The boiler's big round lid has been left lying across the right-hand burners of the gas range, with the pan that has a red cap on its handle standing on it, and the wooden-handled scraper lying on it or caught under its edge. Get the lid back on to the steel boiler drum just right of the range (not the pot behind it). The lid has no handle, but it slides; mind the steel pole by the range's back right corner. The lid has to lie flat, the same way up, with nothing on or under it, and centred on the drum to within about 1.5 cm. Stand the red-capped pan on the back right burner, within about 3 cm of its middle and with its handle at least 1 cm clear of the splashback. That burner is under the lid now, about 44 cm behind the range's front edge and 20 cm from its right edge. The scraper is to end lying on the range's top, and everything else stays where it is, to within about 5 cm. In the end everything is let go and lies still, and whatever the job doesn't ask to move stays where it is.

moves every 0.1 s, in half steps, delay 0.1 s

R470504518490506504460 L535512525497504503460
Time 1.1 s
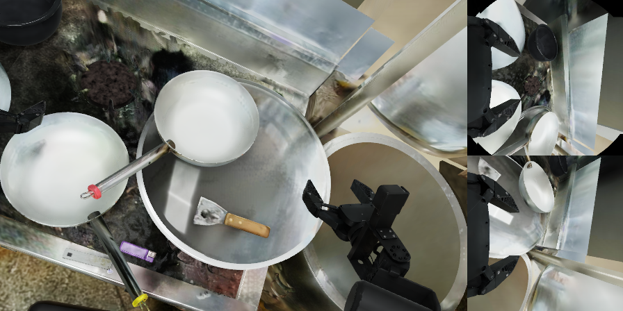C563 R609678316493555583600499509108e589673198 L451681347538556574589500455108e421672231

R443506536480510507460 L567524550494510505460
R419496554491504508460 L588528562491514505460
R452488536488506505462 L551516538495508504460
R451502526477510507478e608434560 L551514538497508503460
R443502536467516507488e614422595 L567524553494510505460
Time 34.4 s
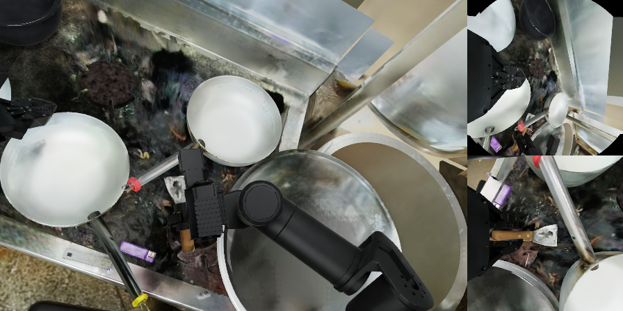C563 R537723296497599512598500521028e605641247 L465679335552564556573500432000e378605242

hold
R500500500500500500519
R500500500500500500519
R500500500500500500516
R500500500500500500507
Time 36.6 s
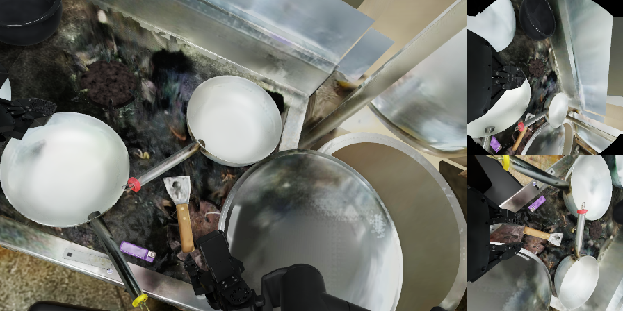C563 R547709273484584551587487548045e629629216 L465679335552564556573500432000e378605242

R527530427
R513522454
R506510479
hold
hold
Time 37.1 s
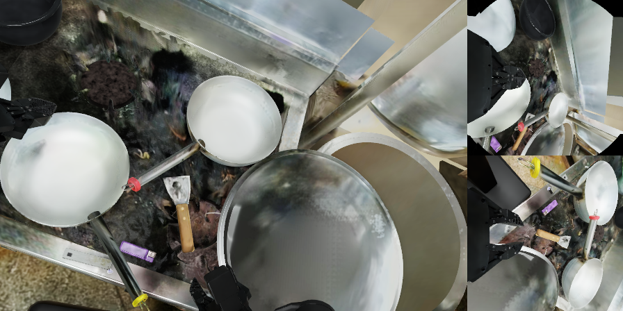C563 R550712264485585551586487548045e632626206 L465679335552564556573500432000e378605242

R500516500500500500460
R501532502500500500460
R504540499498500501465
R507536499498500501484
R520526504
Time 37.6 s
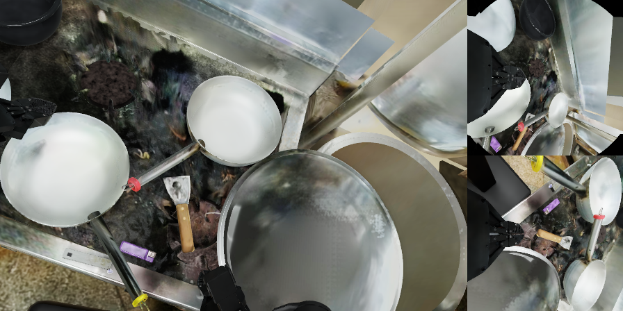C563 R551719265483584551586488549000e632627205 L465679335552564556573500432000e378605242

R528518508
R539510511
R543504513
R558500521
R576500527
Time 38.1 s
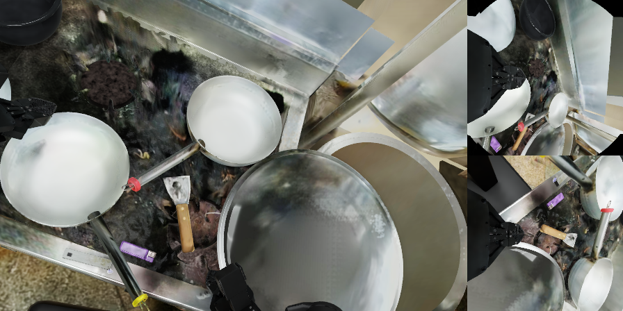C563 R556720266480585549586491550000e633622202 L465679335552564556573500432000e378605242

R594502535503504492500
R595502534502504493500
R562500523503502495500
R563500525503502495500
R569500525
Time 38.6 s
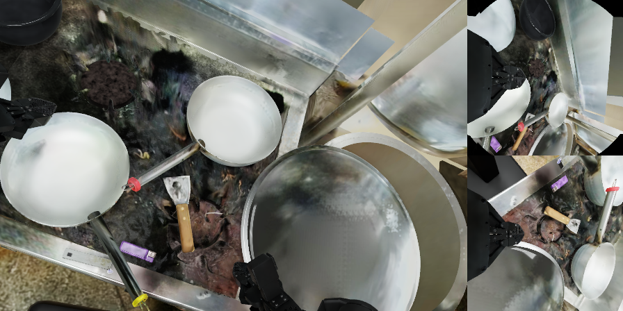C563 R571721271481585550586490550000e635614196 L465679335552564556573500432000e378605242

R565500523503504495500
R575500525503504492500
R571500524
R559500523
R572500525502504493500
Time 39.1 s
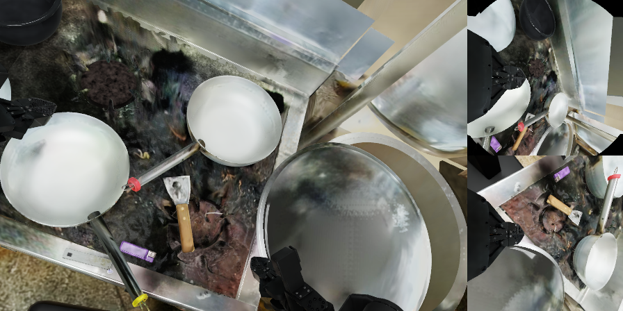C563 R585721275482585550586489550000e636609193 L465679335552564556573500432000e378605242

R568500523
R564498522
R562500520503504495500
R551502517
R550504515
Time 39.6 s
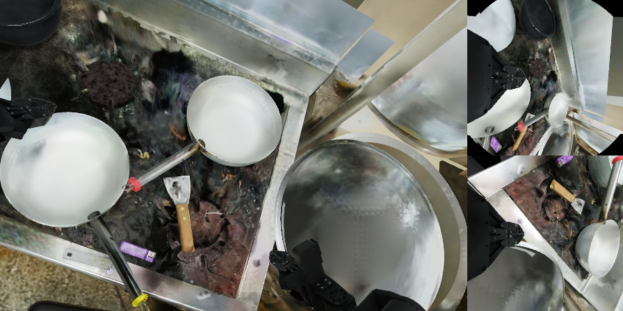C563 R594721278481584550586490550000e636607192 L465679335552564556573500432000e378605242

R546502513500502494500
R539502511
R533502511
R535504510
R532502509
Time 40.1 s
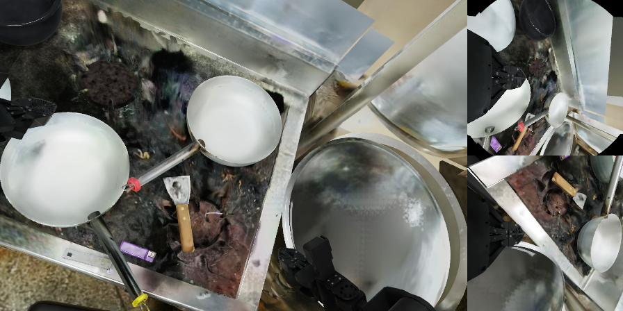C563 R600722280482585550586489550000e636607191 L465679335552564556573500432000e378605242

R532502509
R529502509
R529502509
R525502508
R517500507
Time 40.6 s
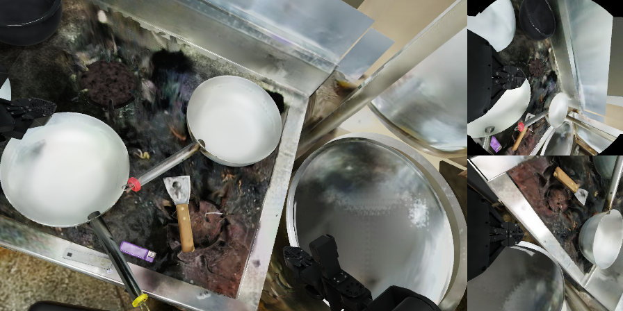C563 R603722281482585550586489549000e636607191 L465679335552564556573500432000e378605242

R515500505
R515500505
R515500505
R511500504
R510500502
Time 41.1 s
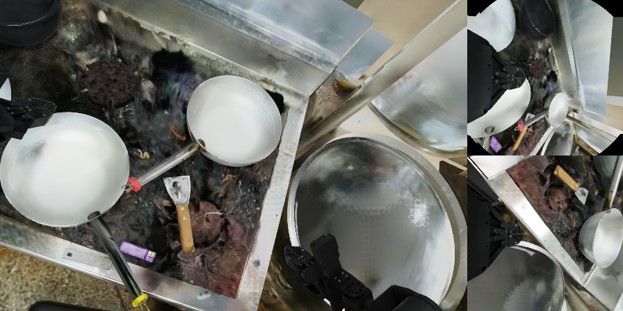C563 R604722281483585551586488549000e636607191 L465679335552564556573500432000e378605242

R507500502
R506500500
hold
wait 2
R514500501
R527500501
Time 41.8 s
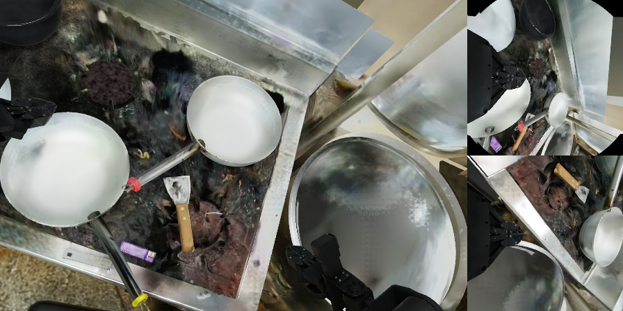C563 R605722282483585551586488549000e636607191 L465679335552564556573500432000e378605242

R534500503
R534500503
R527498501
R523498502
R520498501
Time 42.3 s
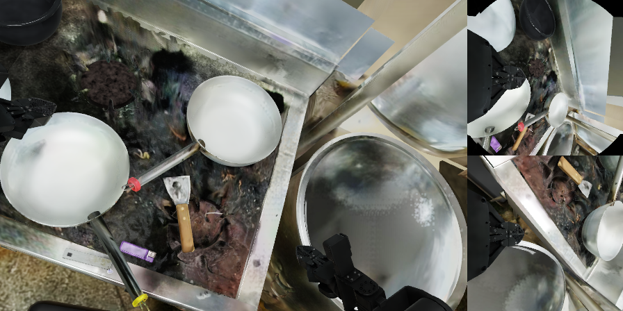C563 R613722282484585551586487549000e636606191 L465679335552564556573500432000e378605242

R511498501
R508498501
R510498502
R514498501
R517498501
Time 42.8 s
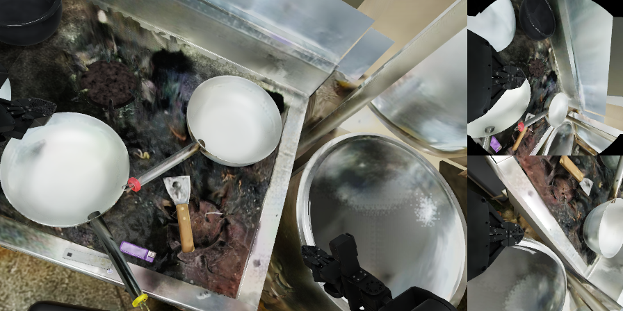C563 R616722282484585551586487549000e636605190 L465679335552564556573500432000e378605242

R511500501
hold
hold
hold
hold
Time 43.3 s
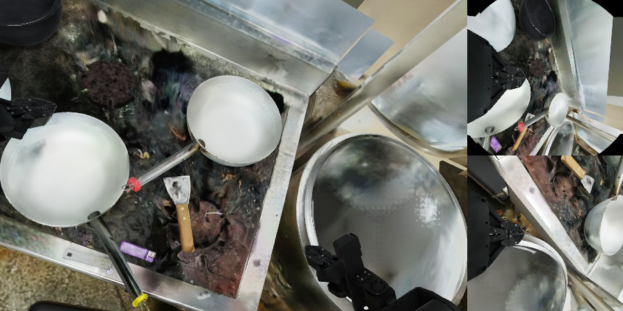C563 R617722282484585551586487549000e635604189 L465679335552564556573500432000e378605242

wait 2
R489482491501504502500
R480464483501510502500
R486458481504520505500
R497456487508528506500
R508460485505532506500
R505462485505532506500
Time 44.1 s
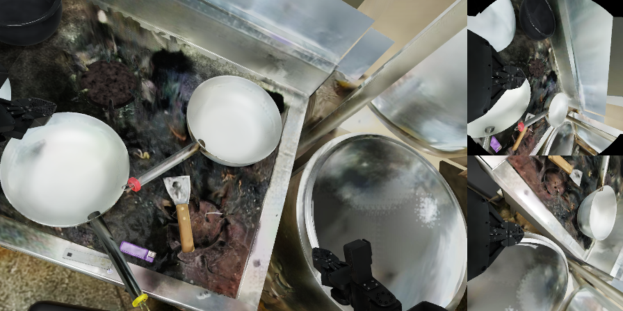C563 R620711278496582557596487525000e634597183 L465679335552564556573500432000e378605242

R507460486508532506500
R505462485507532508500
R507462483507532508500
R507460486508532506500
R507462483507532508500
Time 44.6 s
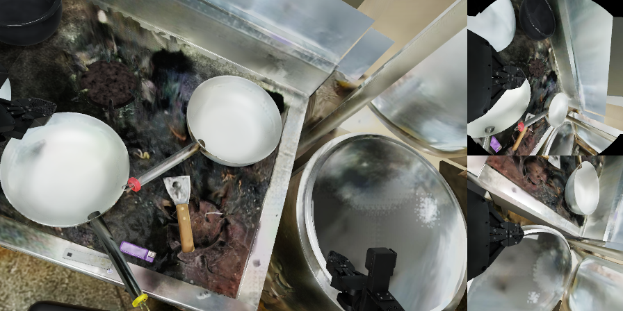C563 R625701275512578562599490494000e632591176 L465679335552564556573500432000e378605242

R504462486507530508500
R508460488508530506500
R505460488508532506500
R507462486508534506500
R505462488507532508500e491482489
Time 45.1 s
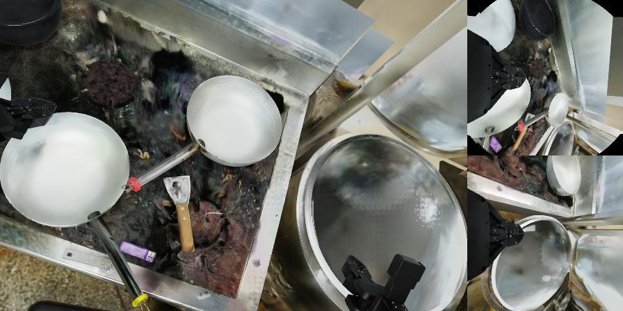C563 R630691272528574561593495463000e629587171 L465679335552564556573500432000e378605242

R507462486507532508500e491482489
R508460488508530506500
R498478494504516505500
R492494499
R489500502
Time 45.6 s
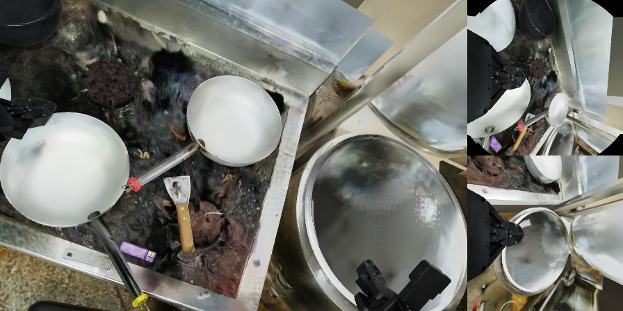C563 R633685269537573558585499448000e627585168 L465679335552564556573500432000e378605242

R487500503
R487502503
R487502500
R492502499
R494500500
hold
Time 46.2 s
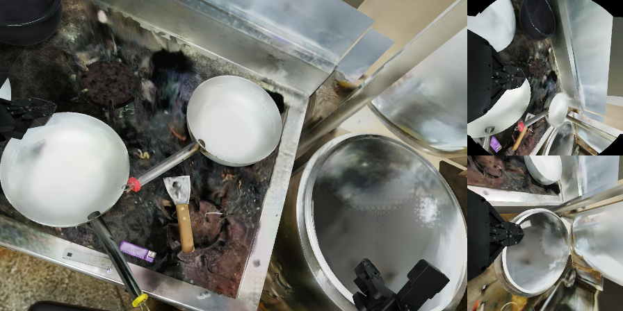C563 R632685270536573558586500448000e627585169 L465679335552564556573500432000e378605242

hold
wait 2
R500500500500500500540 L500500500500500500540
R500500500500500500540 L500500500500500500540
R500500500500500500540 L500500500500500500540
R500500500500500500540 L500500500500500500540
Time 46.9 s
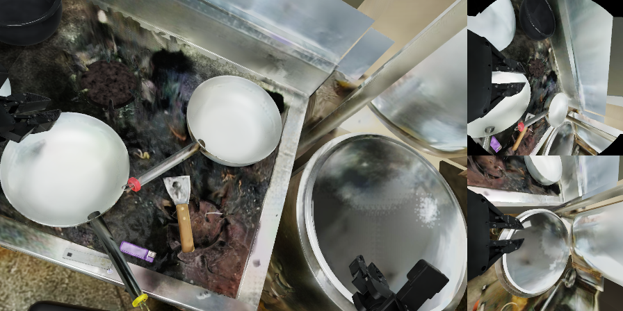C563 R631685270535573558586500448037e627585169 L465679335552564556573500432038e378605242

R500500500500500500540 L500500500500500500540
R500500500500500500540 L500500500500500500540
R500500500500500500540 L500500500500500500540
R500500500500500500533 L500500500500500500532
R500500500500500500521 L500500500500500500519
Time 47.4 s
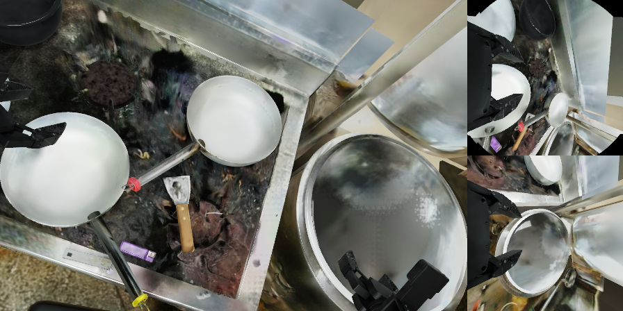C563 R631685270535573558586500448098e627585169 L465679335552564556573500432099e378605242

R500500500500500500510 L500500500500500500508
hold
hold
hold
hold
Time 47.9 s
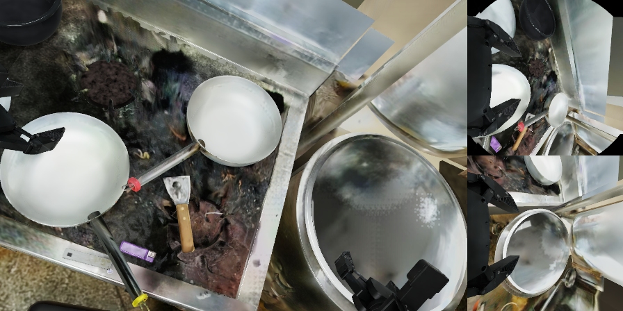C563 R631685270535573558586500448108e627585169 L465679335552564556573500432107e378605242

hold
hold
hold
hold
hold
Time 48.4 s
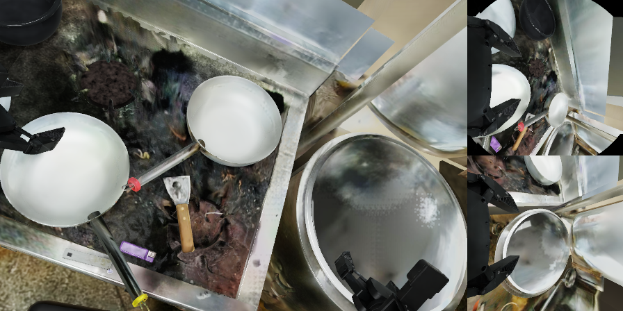C563 R631685270535573558586500448108e627585169 L465679335552564556573500432107e378605242

hold
hold
hold
hold
hold
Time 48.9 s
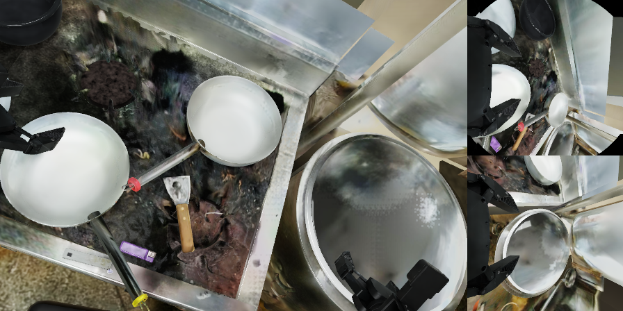C563 R631685270535573558586500448108e627585169 L465679335552564556573500432107e378605242

done
